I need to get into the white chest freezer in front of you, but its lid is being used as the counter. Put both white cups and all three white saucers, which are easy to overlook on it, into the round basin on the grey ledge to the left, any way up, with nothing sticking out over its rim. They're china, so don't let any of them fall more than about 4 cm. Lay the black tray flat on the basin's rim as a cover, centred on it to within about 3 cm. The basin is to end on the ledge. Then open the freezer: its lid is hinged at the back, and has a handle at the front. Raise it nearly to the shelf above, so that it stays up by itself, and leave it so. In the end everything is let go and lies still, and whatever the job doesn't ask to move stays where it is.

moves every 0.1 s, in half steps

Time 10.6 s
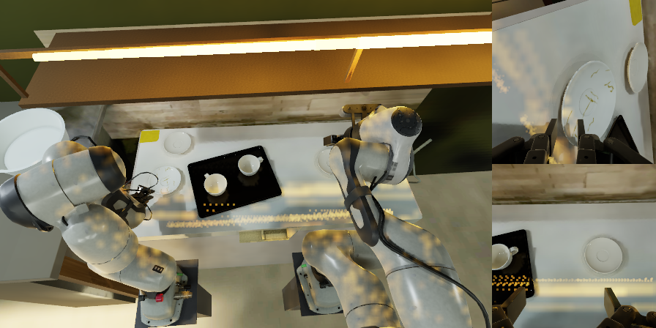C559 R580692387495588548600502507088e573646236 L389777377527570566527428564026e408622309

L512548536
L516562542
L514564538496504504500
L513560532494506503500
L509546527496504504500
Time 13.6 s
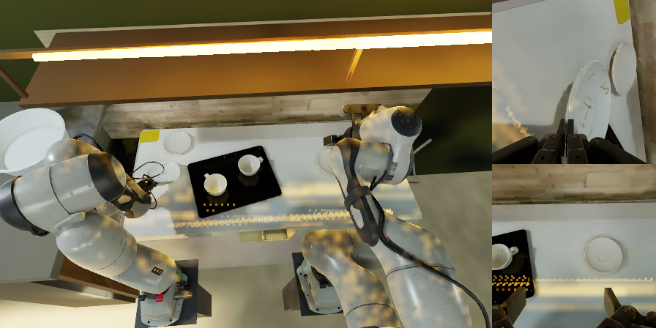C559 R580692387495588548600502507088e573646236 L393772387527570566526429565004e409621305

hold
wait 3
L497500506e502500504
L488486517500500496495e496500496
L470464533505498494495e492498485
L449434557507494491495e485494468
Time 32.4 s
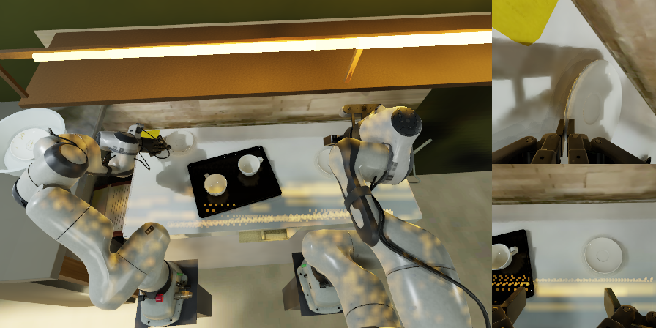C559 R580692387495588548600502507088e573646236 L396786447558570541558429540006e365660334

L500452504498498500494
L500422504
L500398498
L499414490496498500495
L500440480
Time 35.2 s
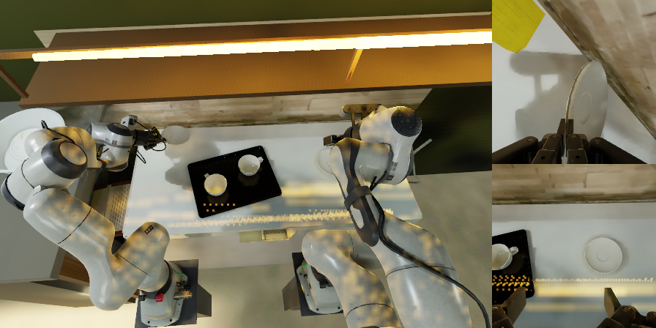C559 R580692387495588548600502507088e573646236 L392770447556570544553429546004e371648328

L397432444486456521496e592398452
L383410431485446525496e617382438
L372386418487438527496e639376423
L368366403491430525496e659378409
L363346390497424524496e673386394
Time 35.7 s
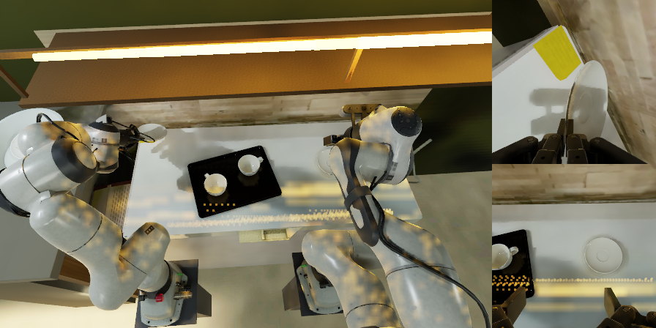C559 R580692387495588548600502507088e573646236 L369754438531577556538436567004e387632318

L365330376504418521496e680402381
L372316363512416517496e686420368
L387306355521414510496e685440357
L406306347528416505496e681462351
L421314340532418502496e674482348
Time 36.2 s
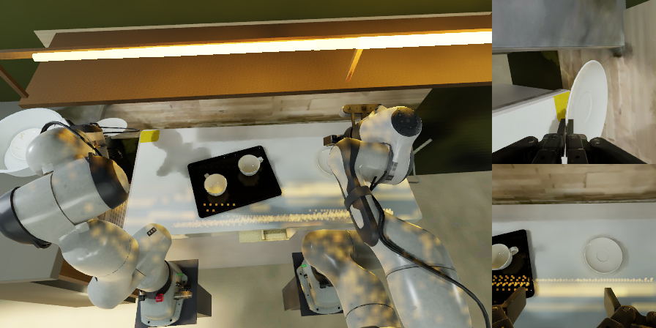C559 R580692387495588548600502507088e573646236 L345723416492571570503430571004e415619298

L437326338537424496496e663502351
L455342344541430492496e649518355
L474362356543438491496e632530364
L488382374541448490496e612538376
L498404393537458490496e590540391
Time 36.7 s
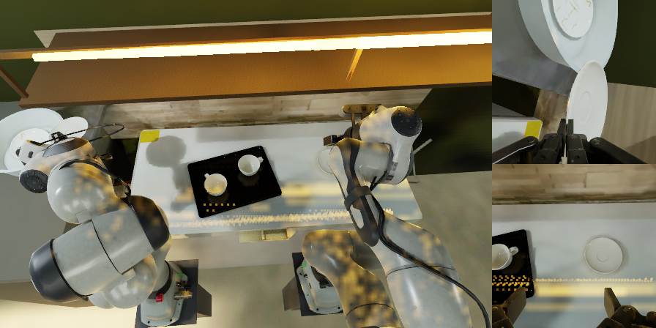C559 R580692387495588548600502507088e573646236 L334699390464554576472416547004e438621277

L503422418531468491496e570538409
L506442442525480495496e548530431
L508458467516488498496e528520451
L508468483510494499496
L507474493506496501496
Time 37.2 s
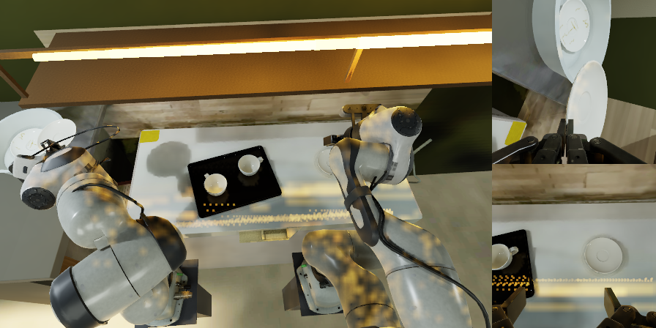C559 R580692387495588548600502507088e573646236 L335694381457548577465413535004e446625269

L504474496506498501496
L502474496506498501496
L502474496506498501496
L502474496
L504478498
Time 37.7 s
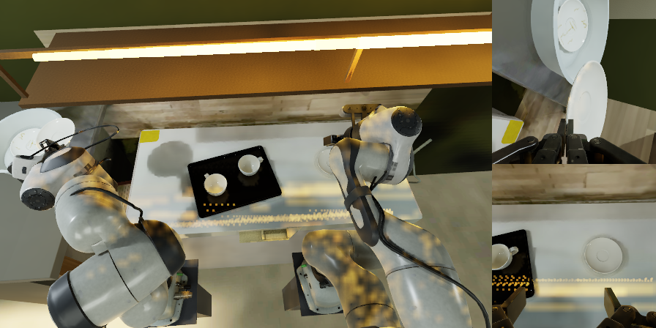C559 R580692387495588548600502507088e573646236 L335692381457547577464413533004e446625267

L502486498
L502496498
L500504498
L498506498
L498506498
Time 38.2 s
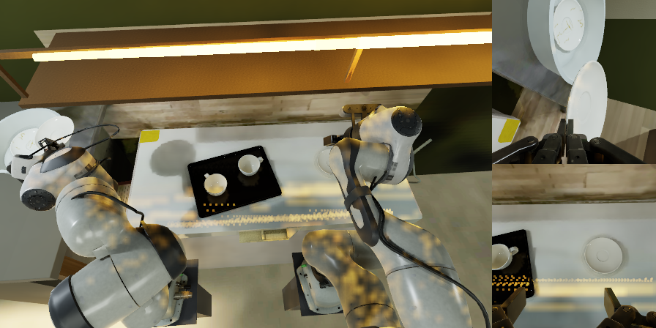C559 R580692387495588548600502507088e573646236 L335690381457545578464412531004e446626266

L498504500
hold
hold
hold
L471504511492500499496
L441508520488500497496
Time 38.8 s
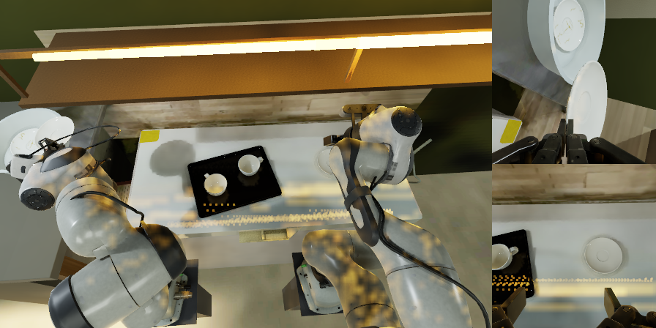C559 R580692387495588548600502507088e573646236 L335690381457547577465412533004e446625266

L416512531485498494496
L418514533487498494496
L405518540487496493496
L396522545485496492496
L388520548483496492496
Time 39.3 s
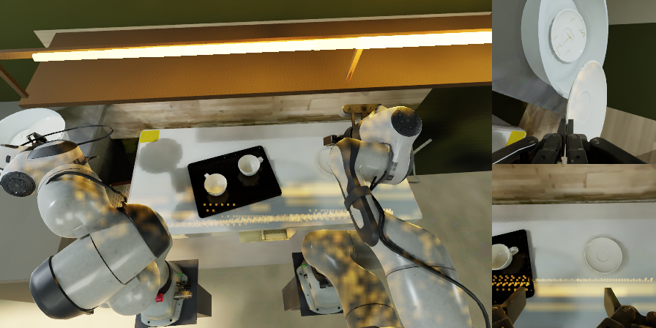C559 R580692387495588548600502507088e573646236 L323690384457554572463416541004e437621274

L405518542487498493496
L405520544487498493496
L404522546487500491496
L398522549485500490496
L417520543489500491496
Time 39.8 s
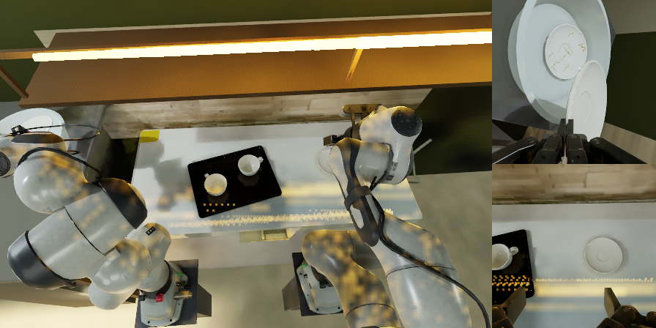C559 R580692387495588548600502507088e573646236 L308691389457562566461422548004e426618285

L410524546489500491496
L408526548487500491496
L398526549485500488496
L415522543489500491496
L409524542491500489496
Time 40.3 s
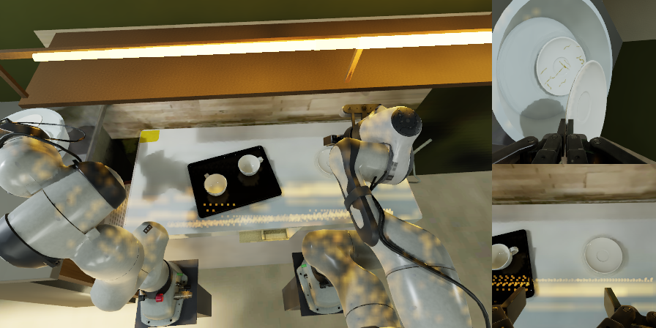C559 R580692387495588548600502507088e573646236 L295693394458569559458427555004e414618293

L407526544489500489496
L398526547487500489496
L413524541491500489496
L411536542491500489496
L409548542489500489496
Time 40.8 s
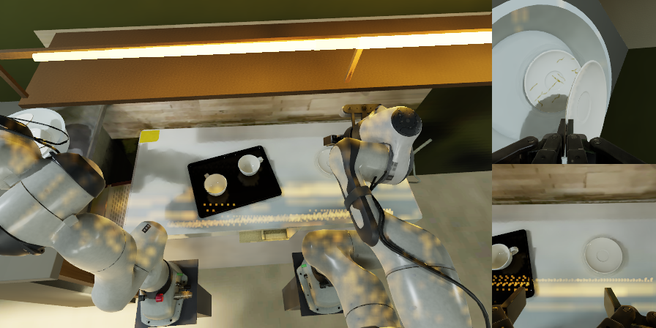C559 R580692387495588548600502507088e573646236 L282694399460575553456433560004e401621299

L415550537489500489496
L424572532493500491496
L435592525495500491496
L447596520495500491496
L460602516497500494496
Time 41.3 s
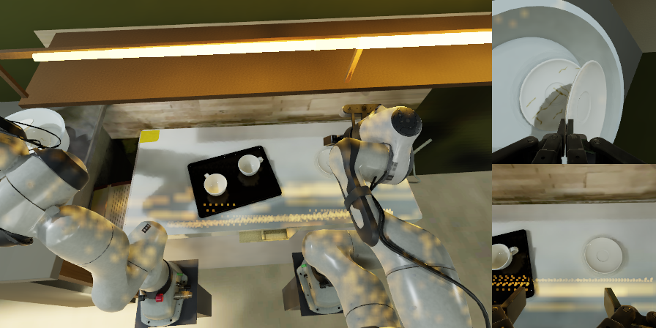C559 R580692387495588548600502507088e573646236 L273705403463579549453439564004e389625304

L468604515
L476610513
L481592512
L487576509
L489560507
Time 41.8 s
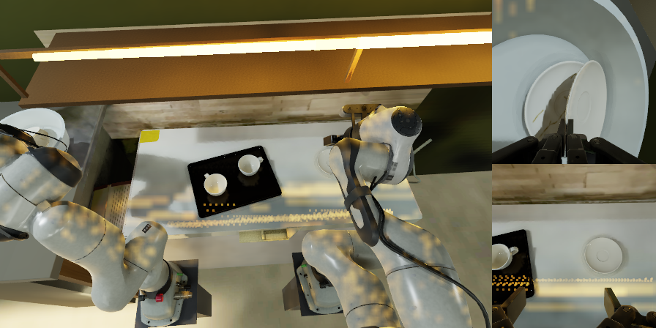C559 R580692387495588548600502507088e573646236 L270718404462579548452439563004e382629307

L494554503
L496558502
L496560502
L498560502
L498560504
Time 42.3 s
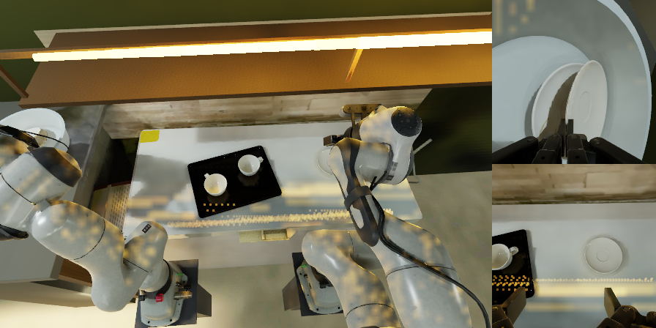C559 R580692387495588548600502507088e573646236 L270720404461579548453438563004e381630308

L500558504501502494496
L500552504501502494516
L500548504503502494516
L500546502503502494516
L500544504503502494505
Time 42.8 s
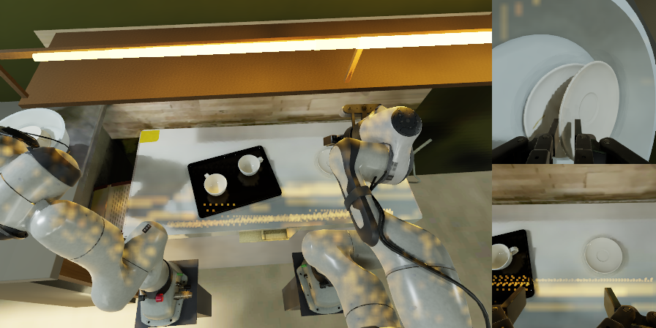C559 R580692387495588548600502507088e573646236 L270723404462579548453439564020e381630308

L498538504
L495530506
L493518505
L494506503
L494496501
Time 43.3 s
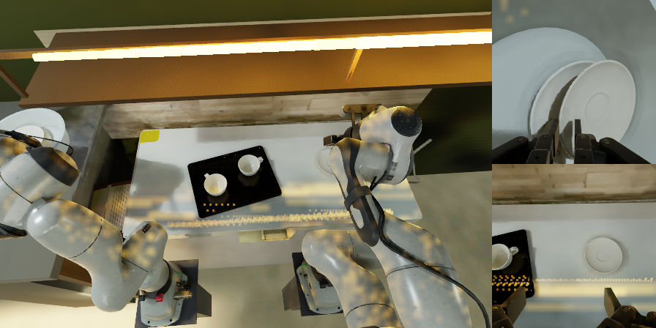C559 R580692387495588548600502507088e573646236 L270728404464580549452439563020e378632309

L494490501
L496492502
L503492494
L511494487
L518492480
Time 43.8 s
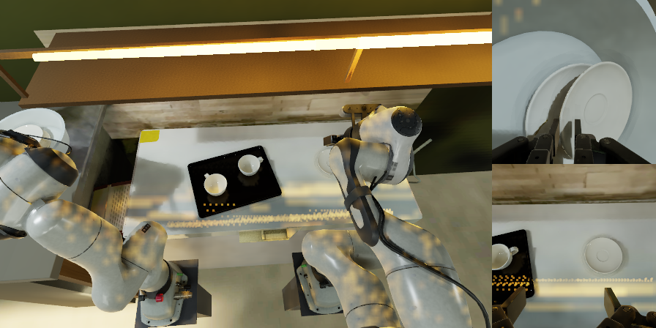C559 R580692387495588548600502507088e573646236 L269727404463579550452438563020e379632309

L523490474
L532446463
L544404450
L561374438
L574362428498498498500
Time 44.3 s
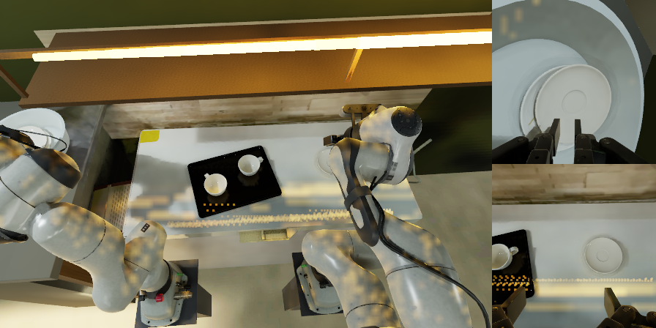C559 R580692387495588548600502507088e573646236 L270717403463577551453437562020e382629306

L591394420503490494500
L602432415505482492500
L604468417507480491500
L597492422507480491500
L586500431507480493500
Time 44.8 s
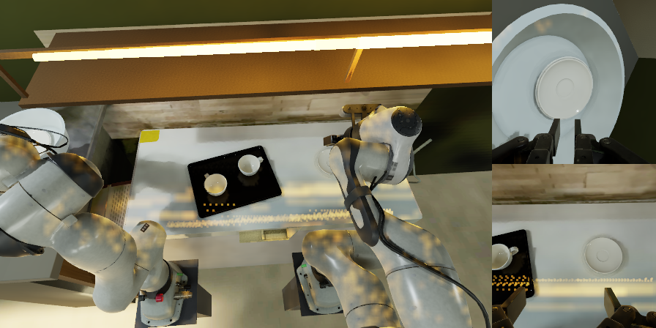C559 R580692387495588548600502507088e573646236 L283700393460575553448434554020e402620298

L573504442507482495500
L564504453506484497500
L557502460504486496500
L550500467504488496500
L546500469504490496500
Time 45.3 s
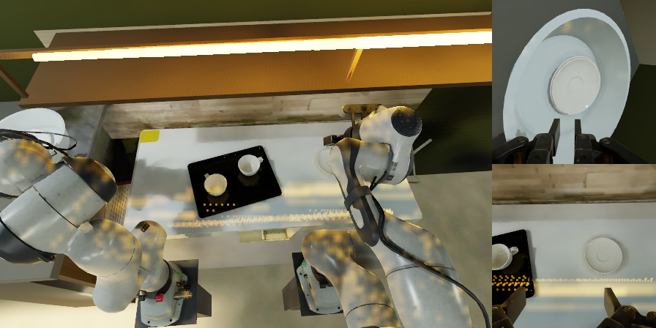C559 R580692387495588548600502507088e573646236 L289700387458573553443433548020e410619295

L543498471504490496500
L543498473504490498500
L541498472504490498500
L539498474502490498500
L535500478502492498500
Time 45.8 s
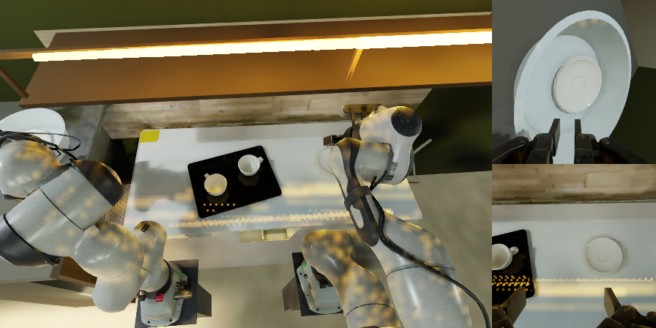C559 R580692387495588548600502507088e573646236 L292699386456572553442432545020e414618293

L528500479502494496500
L526500483500494496500
L524500483
L524500485
L524500485
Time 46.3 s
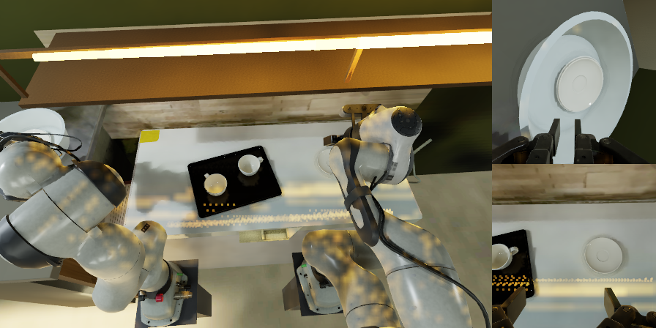C559 R580692387495588548600502507088e573646236 L294699385456572553440432543020e415618293

L517500488
L509500489
L501500492
L496502498
L494502501
